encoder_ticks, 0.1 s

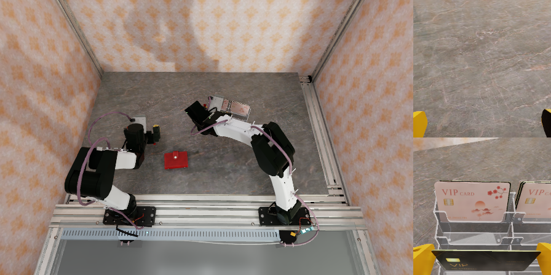R joints 46 119 88 -28 51 49, 424 -43 118, 79 -29 -54, -32 -95 4, 84. L joints -4 87 22 37 -11 -5, 372 289 64, 88 9 -47, 8 -100 -3, 93. Camera -165 1 938, 49 0 -87, 1 -100 0
2577,3399,3052,1731,2627,2604,84,2004,3036,2294,2472,1919,1991,93

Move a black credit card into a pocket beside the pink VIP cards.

2582,3417,3043,1766,2623,2616,82,2004,3036,2294,2472,1919,1991,93
